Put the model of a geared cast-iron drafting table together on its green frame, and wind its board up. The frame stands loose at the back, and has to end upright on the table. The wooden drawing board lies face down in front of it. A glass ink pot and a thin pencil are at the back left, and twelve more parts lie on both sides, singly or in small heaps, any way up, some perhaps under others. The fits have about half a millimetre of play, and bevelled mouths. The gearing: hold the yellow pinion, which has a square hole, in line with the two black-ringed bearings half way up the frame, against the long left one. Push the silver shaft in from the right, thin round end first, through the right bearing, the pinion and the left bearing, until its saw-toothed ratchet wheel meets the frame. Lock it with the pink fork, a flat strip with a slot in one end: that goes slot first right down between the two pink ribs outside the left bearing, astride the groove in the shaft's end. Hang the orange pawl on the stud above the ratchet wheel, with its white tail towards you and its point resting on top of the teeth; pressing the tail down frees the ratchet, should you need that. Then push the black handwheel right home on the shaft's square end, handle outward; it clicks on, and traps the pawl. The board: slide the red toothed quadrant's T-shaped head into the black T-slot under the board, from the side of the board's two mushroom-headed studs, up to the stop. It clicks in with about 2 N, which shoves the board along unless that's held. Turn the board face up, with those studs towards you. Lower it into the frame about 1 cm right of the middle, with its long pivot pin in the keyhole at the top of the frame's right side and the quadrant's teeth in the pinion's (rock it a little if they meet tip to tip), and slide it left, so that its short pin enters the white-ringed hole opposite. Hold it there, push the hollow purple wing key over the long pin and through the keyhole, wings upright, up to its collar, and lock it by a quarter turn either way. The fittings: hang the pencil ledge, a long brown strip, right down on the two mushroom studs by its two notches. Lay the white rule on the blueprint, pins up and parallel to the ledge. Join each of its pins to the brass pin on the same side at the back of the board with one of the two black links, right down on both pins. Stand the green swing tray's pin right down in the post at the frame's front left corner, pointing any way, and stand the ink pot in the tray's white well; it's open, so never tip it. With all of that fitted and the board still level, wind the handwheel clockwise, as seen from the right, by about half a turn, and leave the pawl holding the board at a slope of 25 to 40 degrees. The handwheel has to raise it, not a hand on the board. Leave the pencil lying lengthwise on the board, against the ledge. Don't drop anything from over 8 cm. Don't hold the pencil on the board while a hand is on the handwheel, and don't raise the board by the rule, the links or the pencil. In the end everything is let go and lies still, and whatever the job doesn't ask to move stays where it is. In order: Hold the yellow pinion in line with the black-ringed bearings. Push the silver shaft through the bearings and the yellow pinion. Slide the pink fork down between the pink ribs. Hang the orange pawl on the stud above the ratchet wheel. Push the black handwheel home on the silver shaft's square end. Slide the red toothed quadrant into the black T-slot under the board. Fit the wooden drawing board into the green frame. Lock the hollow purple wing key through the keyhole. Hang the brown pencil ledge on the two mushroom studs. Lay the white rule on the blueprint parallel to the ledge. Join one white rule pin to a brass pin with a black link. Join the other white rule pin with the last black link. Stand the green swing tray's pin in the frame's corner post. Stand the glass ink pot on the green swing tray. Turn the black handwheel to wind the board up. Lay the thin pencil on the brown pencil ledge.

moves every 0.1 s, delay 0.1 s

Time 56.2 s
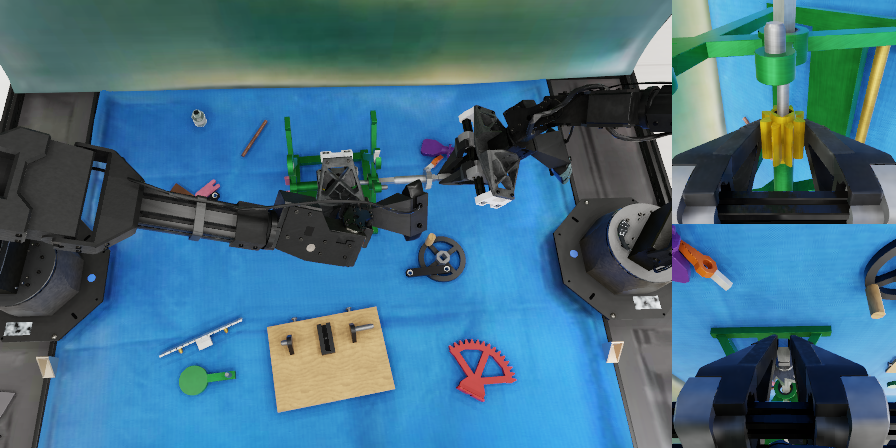C569 R544673338451587496508500400008 L500673337495569572505573431027

R493500501501499499492
R494500501
R496501500
R496501500
